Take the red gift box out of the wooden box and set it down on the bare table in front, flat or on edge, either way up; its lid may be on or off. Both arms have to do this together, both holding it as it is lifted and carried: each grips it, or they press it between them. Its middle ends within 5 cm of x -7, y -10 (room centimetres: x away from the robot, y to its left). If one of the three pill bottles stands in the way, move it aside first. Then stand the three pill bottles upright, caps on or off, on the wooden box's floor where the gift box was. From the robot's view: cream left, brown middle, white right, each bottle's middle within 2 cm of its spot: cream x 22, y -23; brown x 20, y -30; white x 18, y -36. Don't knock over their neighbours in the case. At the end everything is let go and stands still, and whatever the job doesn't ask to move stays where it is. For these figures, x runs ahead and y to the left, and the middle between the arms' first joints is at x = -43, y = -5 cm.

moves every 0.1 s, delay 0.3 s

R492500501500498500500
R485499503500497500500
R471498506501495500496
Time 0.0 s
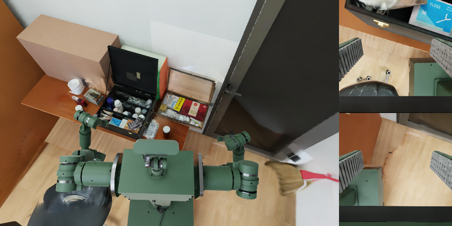C561 R602817371500595530600502496087e607803323 L387816397502596528600499496087e380799340

R458498507501492500500e492496510
R447497508500489500495e488494514
R441497510501488500500
R438496511501488500500
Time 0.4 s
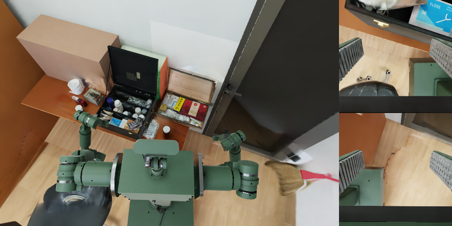C561 R592816374498595531600502503084e603803325 L387816397502596528600499496086e380799340

R438496511501488500500
R438496511501488500500
R439497510501488500500
R438497510501487500494
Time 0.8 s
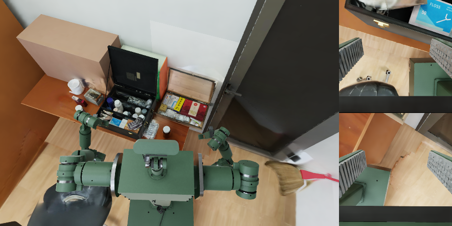C561 R566814379492595531598501521082e594800332 L387816397502596528600499496086e380799340

R439497510501487499494
R440497510501489500494
R440498510501489500500
R446503509501490500500
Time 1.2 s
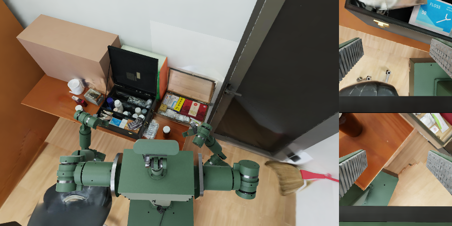C561 R538813384486594530592501539077e582795338 L387816397502596528600499496086e380799340

R453508508500493500500
R464512506500496499500
R473515504
R483512502
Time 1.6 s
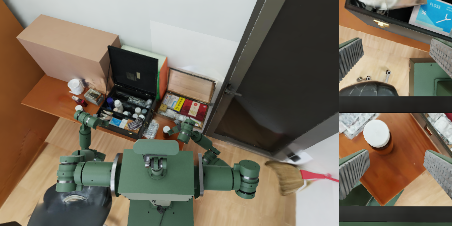C561 R513814389481594529585501553074e572789342 L387816397502596528600499496086e380799340

R490508501e501498503
R495504501e503498504
hold
hold
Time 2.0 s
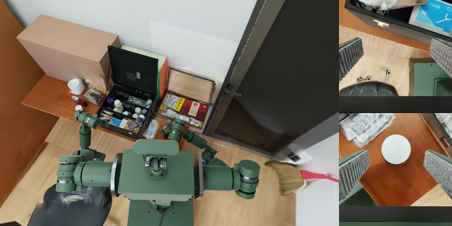C561 R502819391481594529584500555074e568787342 L387816397502596528600499496086e380799340

hold
R501503501
R501506503
R499511505
R498515506
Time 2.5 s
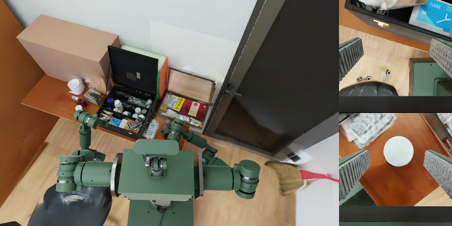C561 R502820392481594529584500555074e569787343 L387816397502596528600499496086e380799340

R499512504
R499507502
R499503501
hold
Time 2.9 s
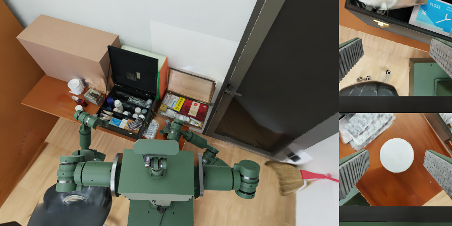C561 R501824394481594529584500555074e570788342 L387816397502596528600499496086e380799340

hold
hold
R500501500500499500493
R500500500500499500493
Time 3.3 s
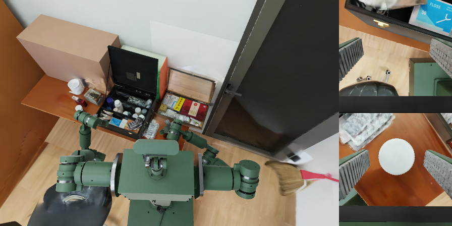C561 R501825394481594529584500555074e570788342 L387816397502596528600499496086e380799340

R501500500500500500485
R500500500500500500485
R500500500500500500485
R500500500500500500485
R500500500500500500485
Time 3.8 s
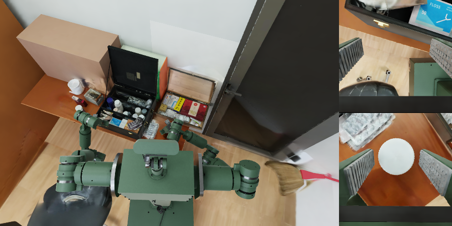C561 R501826395481594529583500555058e571788342 L387816397502596528600499496086e380799340

R500500500500500500485
R500500500500500500493
R500500500500500500493
R500496500500500500493
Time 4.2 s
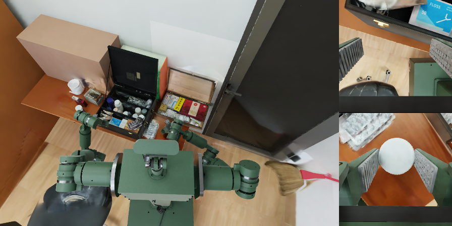C561 R501826395481594529583500555048e571788342 L387816397502596528600499496086e380799340

R500491500
R499486500
R499483500
R499484500
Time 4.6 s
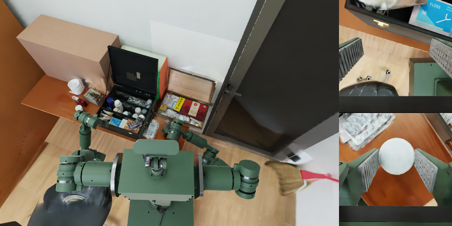C561 R501825394481594529583500555048e570787343 L387816397502596528600499496086e380799340

R499487500
R500493501
R500498501e502497504
hold
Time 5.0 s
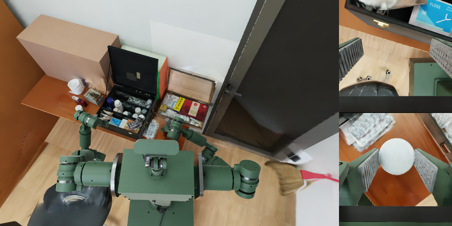C561 R501818394481594529583500555048e568785345 L387816397502596528600499496086e380799340

hold
hold
hold
R498499505500501500490
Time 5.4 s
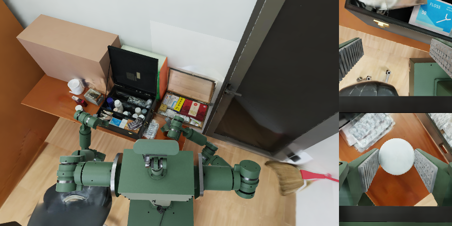C561 R501817395481594529583500555048e568784346 L387816397502596528600499496086e380799340

R497499510500502500490
R494497521500504500490
R492496530500506500490
R491496536500507500490
R489497539500508500490
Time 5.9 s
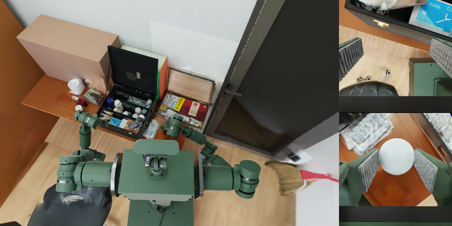C561 R500817398482594529585500553048e567781347 L387816397502596528600499496086e380799340

R491503533500507500490
R493509526500505500490
R496515515500503500490
R499519507
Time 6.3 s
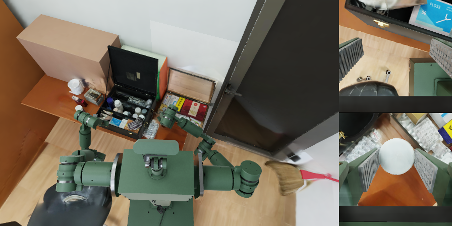C561 R496816414485594531590500544048e563773352 L387816397502596528600499496086e380799340

R500518503
R501514500
R501509499
R500505499
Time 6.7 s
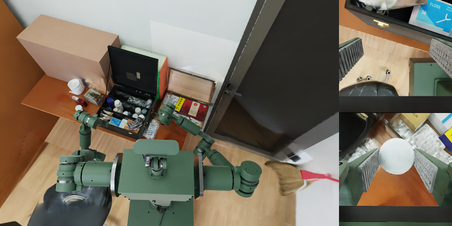C561 R495822420486594532592500540048e562772353 L387816397502596528600499496086e380799340

hold
hold
hold
hold
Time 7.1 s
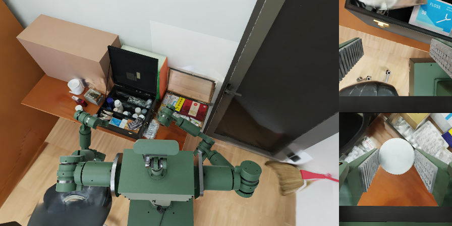C561 R495826420486594532592500540048e562773352 L387816397502596528600499496086e380799340

R501501500499500500516 L507499502501501499500
R500501500499500500516 L515498504503502498500
R500501500500500500513 L528496506505503497500
L540494509506504496500
R501494499 L550493512508505494500
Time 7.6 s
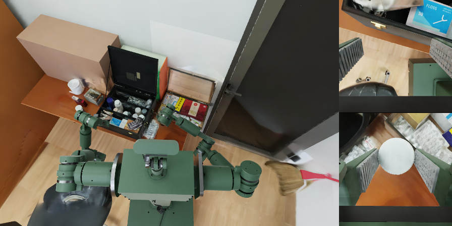C561 R495826420486594531592500540055e562773352 L389815397503596529600498494086e381799340

R501488498 L557492513510506493500
R509483498 L559492512510506493500
R518480498 L559492512510506494500
R532482501500502500500 L559492513510507494500
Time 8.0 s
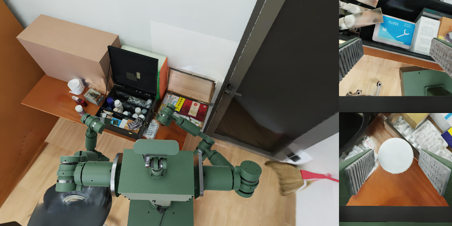C561 R495824420486594531592500540062e563773352 L409812402513591540599491487086e388801339

R544485503499503500500 L559492512509507493500e521507486
R554494505498507500495 L558493512509506493500e521506485
R561501507497510500495 L559493513509506494500
R563504508494515500491 L557497514508505495500
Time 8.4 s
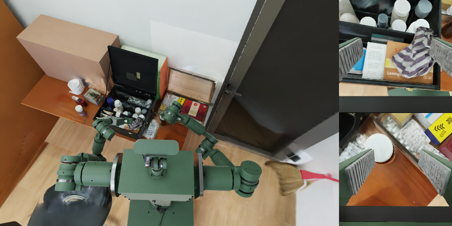C561 R506816419487594531592500539062e568774354 L435808407527581552596484475086e395804334

R563505508493519499500 L556500516507504495500
R562505508493519499493e517504501 L555505518505504496500
R562506508493520500500e517503502 L555509521504503497500
R562506508493520500492 L554510522504502498500e524495499
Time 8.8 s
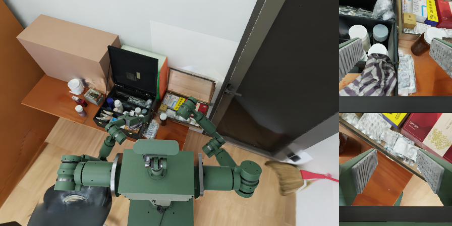C561 R533816421493596526598502520054e581777356 L462805414539570559591479465086e403805329

R563506508493520499495 L554510523504502498500e527493501
R557508509494518500494 L554511523503502498500
R551509510495516500500 L553510523503502498500
R539514512496512499500 L554510524503502498500
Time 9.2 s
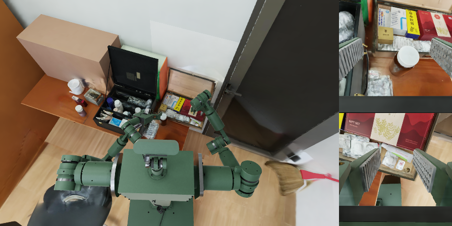C561 R561819424500599516599502489044e589777357 L487809423545564562588477459086e411804328

R526519514497508500500 L553510523503502498500
R513520514498504500500 L550512520503502498500
R504519513 L547515517503502499500
R501514509 L540518512
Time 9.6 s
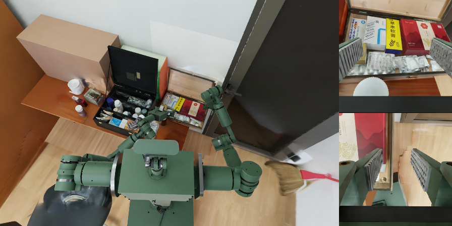C561 R581825429503600509595500467041e597775359 L512814433549559564586476455086e421799332

R501509506 L534522508501500499500
R500504502 L526522503e507489510
L520521500e504490511
L513514501
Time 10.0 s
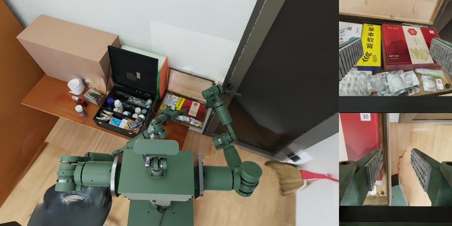C561 R583832434503600508594500465041e597773360 L531821439552556565585476453086e430792335

L509509500
L504504500
hold
hold
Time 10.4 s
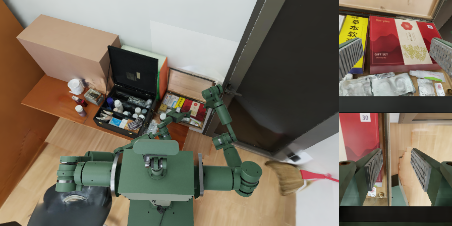C561 R583832434503600508594500465041e597773360 L539829439552555565585476453086e433789338

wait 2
R503505501500500498500 L500508500
R506510501499500496500 L501515501500501500500
R504511500499500497500 L501515501
R501511500499500498500 L500513500
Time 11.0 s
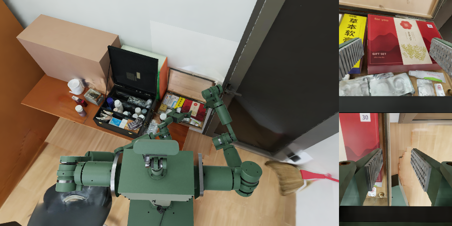C561 R583833434504600508594499465041e597773360 L540830439552555565585476453086e433789338

R500510499 L500510500
R500508500 L500507500e496499506
R500506500 L503503499e498497506
R500504500 L504501499
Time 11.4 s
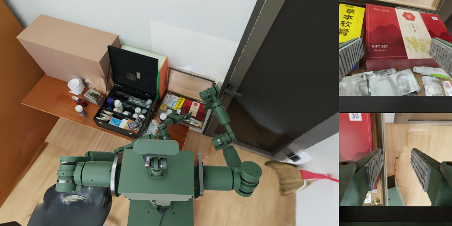C561 R585837434508599506594495465041e596773360 L540836439553555565584476452086e433789338

R500502500 L503500499
L501501500
L499502500
R499500500 L498503501
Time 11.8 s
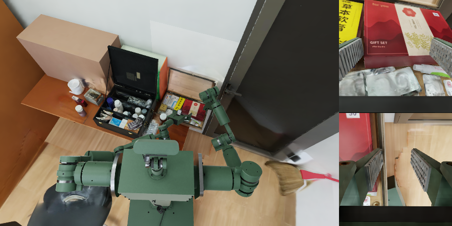C561 R585840434508599506594495465041e596774360 L541838439553555565584476452087e433788339

R498500501 L499506501
R498500501 L500508500
R497500501 L497505502
R496500501 L495502504
